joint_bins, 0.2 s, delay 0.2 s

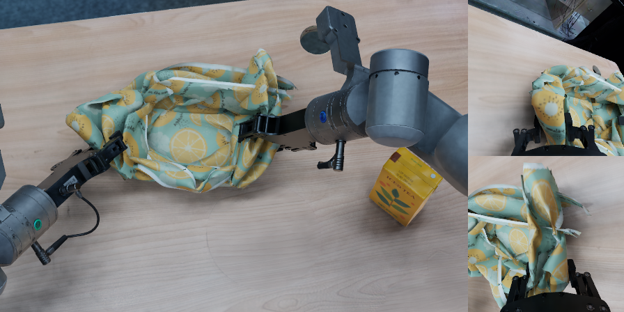R joints 39 17 -51 -67 113 36 -45, 513 12 63, 28 45 -85, -12 -86 -50, 44. L joints -34 48 70 -68 -100 5 -16, 530 218 59, 71 -53 -46, -15 -75 64, 32. Camera 113 99 941, 40 -5 -92, -12 -99 0

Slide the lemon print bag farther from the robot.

135 123 127 142 126 131 134 152 121 122 129 137 130 133 128 100
